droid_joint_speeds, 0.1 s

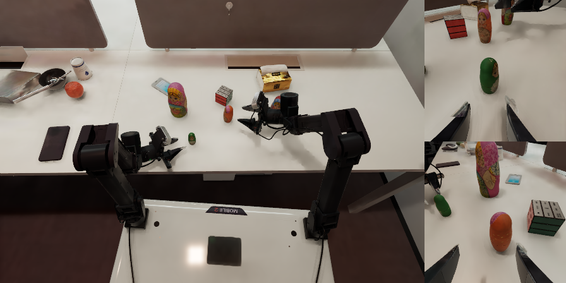R joints 14 112 57 24 -56 -25, 407 -54 92, 26 92 -30, 96 -28 -4, 60. L joints 10 92 13 44 60 34, 280 197 39, 53 -79 -31, -83 -56 1, 42. Camera -187 45 866, 51 2 -86, 6 -100 1

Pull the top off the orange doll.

[0.05, 0.19, 0.02, 0.27, 0.16, 0.14, 0.31, 0.00, 0.00, 0.00, 0.00, 0.00, 0.00, 0.51]
